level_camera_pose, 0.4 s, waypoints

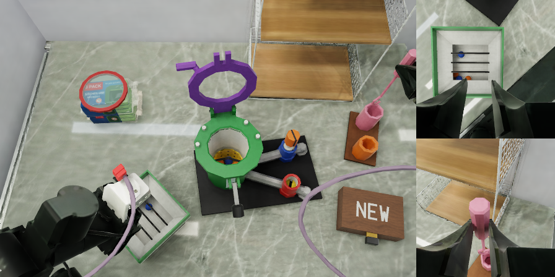R 396 599 445, -34 8 94, 94 1 34, 20. L -167 665 146, 51 71 49, 70 0 -72, 30. Camera 869, -3 90 43, 100 3 0
R599650361466508594594501534020 L458666286551571549570500428030

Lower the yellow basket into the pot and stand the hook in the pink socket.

R602653362471506595596501529000
